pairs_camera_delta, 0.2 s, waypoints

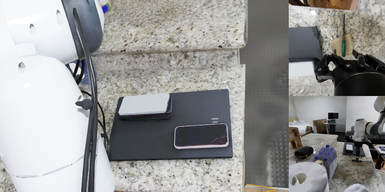R -215 95 1038, 21 70 68, -96 2 28, 69. Camera 789, -24 -68 -69

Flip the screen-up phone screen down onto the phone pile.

position x=+67 y=-28 z=-56 rotation rx=-3.6 ry=+2.8 rz=+14.8 grip=+18
